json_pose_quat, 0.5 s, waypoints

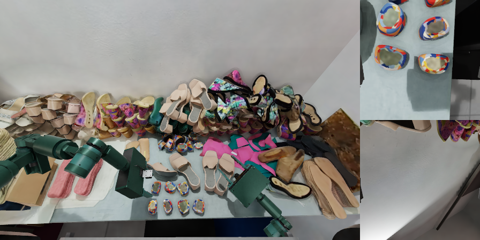R 337 -219 184, 72 67 18, -60 74 -31, 80. L 245 126 198, -9 -36 -93, -99 -8 13, 79. Base. Camera 60 -1 836, 64 0 -77, 0 -100 0
{"right": {"position": [0.337, -0.219, 0.184], "rotation": [0.752, -0.324, 0.551, 0.162], "gripper": 0.080}, "left": {"position": [0.245, 0.126, 0.198], "rotation": [0.168, 0.730, -0.656, 0.087], "gripper": 0.079}, "base": [0.000, 0.000, 0.000]}

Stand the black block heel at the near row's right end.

{"done": true}
